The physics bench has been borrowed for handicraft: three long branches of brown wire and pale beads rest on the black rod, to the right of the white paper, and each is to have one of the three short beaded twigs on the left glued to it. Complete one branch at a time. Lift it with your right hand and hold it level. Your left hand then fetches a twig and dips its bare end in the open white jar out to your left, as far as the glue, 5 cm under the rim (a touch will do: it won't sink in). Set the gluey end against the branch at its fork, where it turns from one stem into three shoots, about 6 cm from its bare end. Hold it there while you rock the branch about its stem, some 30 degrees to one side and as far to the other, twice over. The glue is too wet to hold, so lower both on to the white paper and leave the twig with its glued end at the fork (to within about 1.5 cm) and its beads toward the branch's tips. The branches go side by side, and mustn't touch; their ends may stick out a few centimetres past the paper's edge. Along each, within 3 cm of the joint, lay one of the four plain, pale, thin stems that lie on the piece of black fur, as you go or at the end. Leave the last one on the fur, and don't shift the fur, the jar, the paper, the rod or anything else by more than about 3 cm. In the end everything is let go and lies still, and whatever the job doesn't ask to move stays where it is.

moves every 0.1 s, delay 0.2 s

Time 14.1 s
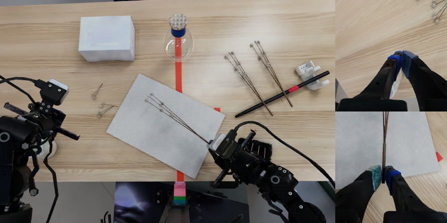C578 R520662265443569544563501578003e573600200 L421645282487592537587528460000e427603207

L507509500503498494528
L514517501506496489528
L520527498506494484518
L525532497507493481500
L523531496507493482500
L520528496506494484500
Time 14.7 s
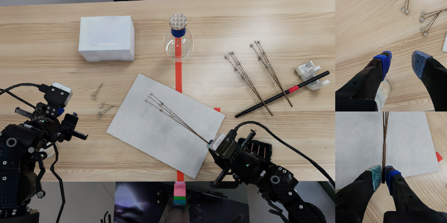C578 R520662265443569544563501578003e573600200 L427651283500588547592518466028e430605204

L515524498504495488500
L513523499502496491500
L509519501501498495500
L506516503
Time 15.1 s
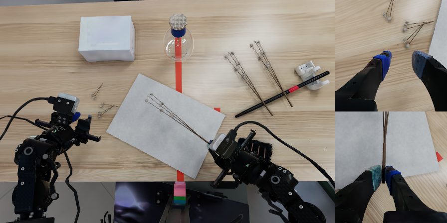C578 R520662265443569544563501578003e573600200 L433661283512583555597503475028e436608201

L504508504
L504503502
L504500501
L503501501
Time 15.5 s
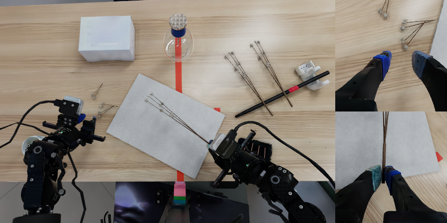C578 R520662265443569544563501578003e573600200 L434666283513582556597501476028e437609203

L503501500
L503501500
L502501500
hold
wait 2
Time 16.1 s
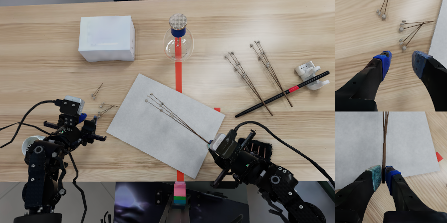C578 R520662265443569544563501578003e573600200 L434666284513582556597500476028e438610203

hold
L503507501
L506513501500499499500
L506515501
L504513502
L501511503
L500510503
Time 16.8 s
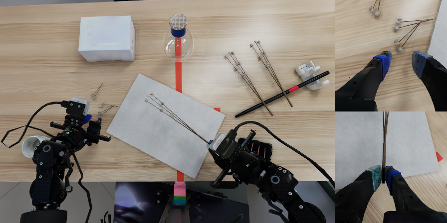C578 R520662265443569544563501578003e573600200 L436671284514582556597499476028e439610205

L499505503
hold
hold
hold
